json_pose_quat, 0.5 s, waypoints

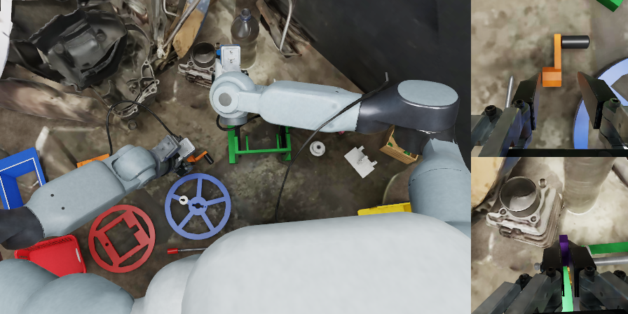R 557 26 225, 55 -1 -83, -6 -100 -3, 7. L 359 162 69, 23 -35 -91, -83 -56 0, 35. Camera 104 48 1194, 22 -2 -98, -9 -100 0
{"right": {"position": [0.557, 0.026, 0.225], "rotation": [0.005, -0.957, 0.032, -0.287], "gripper": 0.007}, "left": {"position": [0.359, 0.162, 0.069], "rotation": [0.102, 0.863, -0.457, 0.190], "gripper": 0.035}}

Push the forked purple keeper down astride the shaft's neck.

{"right": {"position": [0.556, 0.026, 0.217], "rotation": [0.005, -0.957, 0.032, -0.288], "gripper": 0.000}, "left": {"position": [0.359, 0.163, 0.069], "gripper": 0.034}}
